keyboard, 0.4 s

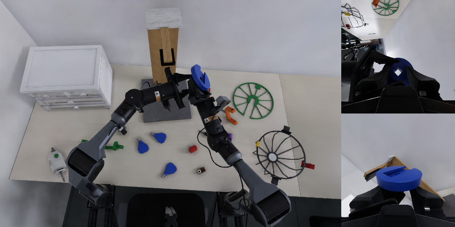R 104 682 395, -35 -19 92, 55 75 37, 56. L 91 690 402, 92 8 37, -35 -17 92, 42. Camera 1088, 2 93 37, 100 -2 0

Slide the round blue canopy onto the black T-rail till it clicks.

R> w1 x1 L> x42
